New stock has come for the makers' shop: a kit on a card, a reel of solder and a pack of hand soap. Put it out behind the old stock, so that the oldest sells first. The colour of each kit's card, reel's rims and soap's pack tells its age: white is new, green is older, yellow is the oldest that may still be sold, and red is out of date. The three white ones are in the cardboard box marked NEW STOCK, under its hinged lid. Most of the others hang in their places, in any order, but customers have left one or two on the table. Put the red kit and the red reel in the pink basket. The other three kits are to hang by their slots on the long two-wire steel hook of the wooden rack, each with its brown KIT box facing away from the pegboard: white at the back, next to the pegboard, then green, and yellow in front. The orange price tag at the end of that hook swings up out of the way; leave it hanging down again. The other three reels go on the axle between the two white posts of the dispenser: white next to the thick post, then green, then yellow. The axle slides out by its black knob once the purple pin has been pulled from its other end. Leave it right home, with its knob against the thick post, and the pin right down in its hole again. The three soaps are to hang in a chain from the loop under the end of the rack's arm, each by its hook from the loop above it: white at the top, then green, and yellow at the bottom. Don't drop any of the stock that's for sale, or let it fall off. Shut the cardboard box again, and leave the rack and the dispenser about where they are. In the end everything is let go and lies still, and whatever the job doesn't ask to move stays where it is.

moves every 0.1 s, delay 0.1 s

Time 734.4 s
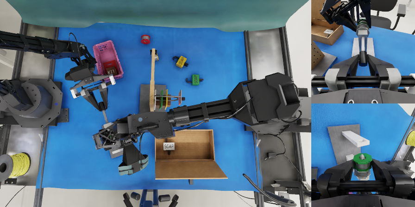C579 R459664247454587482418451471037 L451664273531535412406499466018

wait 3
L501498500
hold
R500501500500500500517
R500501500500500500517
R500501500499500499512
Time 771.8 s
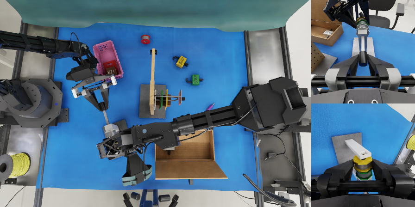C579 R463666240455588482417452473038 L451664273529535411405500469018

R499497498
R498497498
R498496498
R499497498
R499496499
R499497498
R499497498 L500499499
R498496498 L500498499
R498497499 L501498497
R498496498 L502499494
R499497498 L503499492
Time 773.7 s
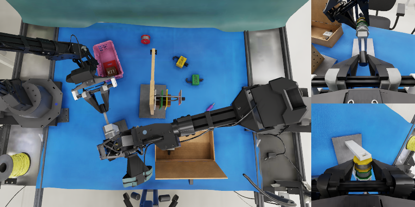C579 R463666239455588482417452473038 L452663271530535411405501468018

R498497502
R498497502 L501500499
R498496502 L502501496
R498497502 L503501495
R498497502 L504500492
R498497502 L505500489
R497497503 L505499489
R498497504 L500500500
R498497504 L500500500
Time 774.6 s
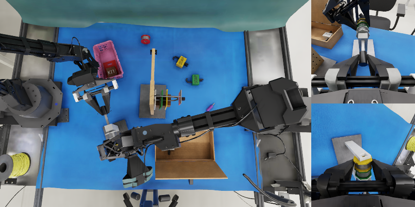C579 R463665239455588482417452473038 L453663269529535411405500469018

R498497503
R498497501
R498497501
R498497501
R498497501 L502501499
R498497501 L502501497
R498498501 L503501494
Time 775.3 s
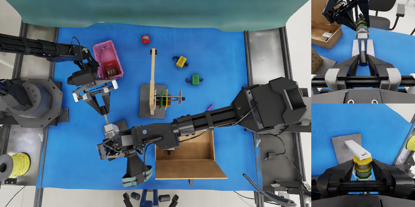C579 R463665239455588482417452473038 L453663269529535411405500469018

R498498501 L504500492
L504500491
L503499492
L503499492
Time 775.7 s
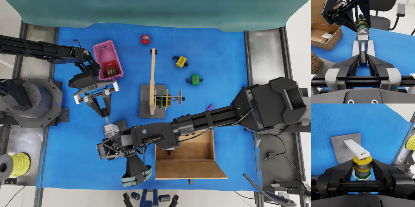C579 R462665240455587482417451473038 L454664267529536411405501469018

L503499491
L503499492
L503499492
L503499492
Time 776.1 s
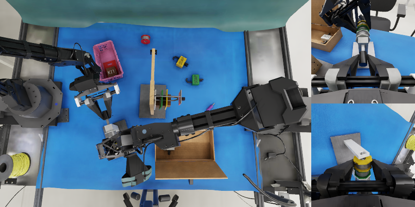C579 R462665240455587482417451473038 L455664265529536411405500469018

L503499492
L502499495
L501499497
hold
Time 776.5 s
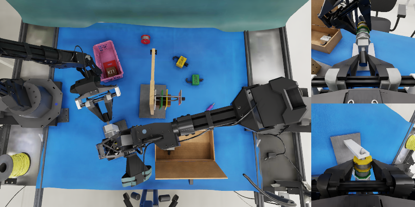C579 R462665240455587482417451473038 L455664263529535411405500469018

hold
hold
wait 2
L500500500
hold
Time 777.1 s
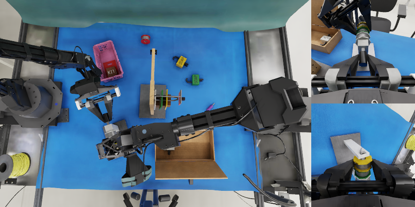C579 R462665240455587482417451473038 L455664263529535411405500469018

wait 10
L500499499500499500500
hold
L501499497
L502499495
L503500492
L504500491
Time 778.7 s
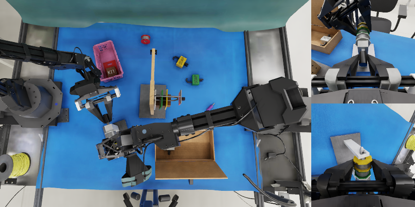C579 R462665240455587482417451473038 L456664262530535411405500468018

L503500492
L502500496
L501500498
hold
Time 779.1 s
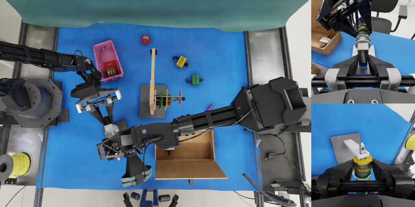C579 R462665240455587482417451473038 L456664260530535411405501468018

L501500498
L501500498
L501500498
L501500498
L501501498
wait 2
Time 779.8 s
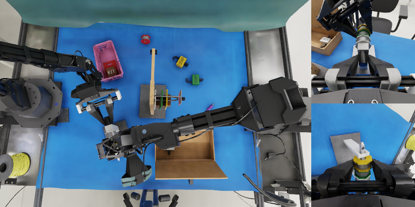C579 R462665240455587482417451473038 L457664260530535412405500468018

hold
hold
hold
L500500500
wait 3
R501501500500500500516
R501500501500500500516
R501501501500500500512
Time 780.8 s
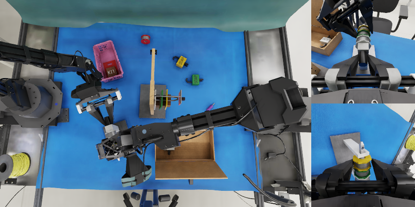C579 R462664240454587482417451473051 L457664260531535412405500468018

hold
R502501500
R502501500
R502501500
R502501500
R502501500
R502501500
R502501500
R502501500
R502501500
hold
R502501500
R502501500
R502501499
R502501500
hold
R502501499
hold
L500500500500500500518
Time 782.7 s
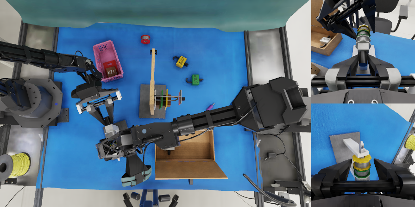C579 R462665240454587482417451473052 L457664260530535412405500468018

L500500500500500500518
L500501501500499500512
L500501502
L501500503
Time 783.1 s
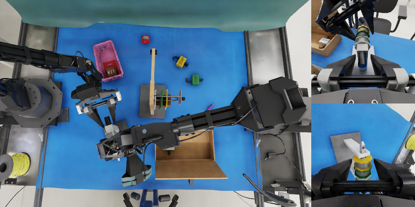C579 R462665240455587482417451474052 L457663259530535411405500468035

L500501503
R499498500 L501500503
L500501503
L500501503
L500501503
L500501503
L500501503
L500501503
L500501502
L500501503
L500501502
L500501503
L500501502
L500501503
L500501503
L500501502
L500501503
L500501502
L500501502
L500501502
L500501503
L499501502
L500501502
L500501502
L500501502
L500501503
L500501503
R506490501 L496497513501499500524
R511480504 L492493522501499500524
R516473504499502500500 L497494535504500499514
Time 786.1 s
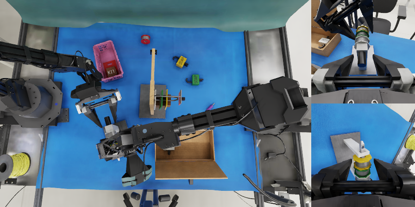C579 R463661240454587482417450474052 L455663261529535411405500469058

R521476505499503499500 L503497543507501499500
R518483505499503498500 L505500536507501499500
R520488504496507498500 L508505536509501500500
R524490502494510498500 L512508537511502500500
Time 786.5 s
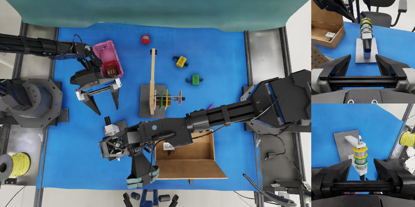C579 R468652241452586482417449478052 L457662273527542413404504471059

R527490502493512498500 L515510542512502500500
R528490500492512499500 L518510544514502500500
R529490499492512499500 L519510543514502500500
R528492497492512499500 L519509541515503500500
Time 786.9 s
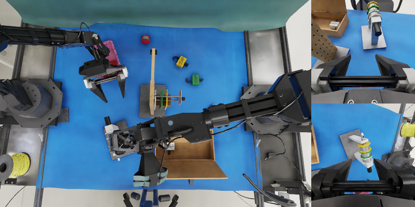C579 R476646243449584481415447496052 L463666286524555420403508477059

R530493496491511498500 L521507541515503500500
R531495497491511498500 L524506541516502500500
R529496498492511498500 L524505540515502499500
R530497498492511499500 L522503540515502499500
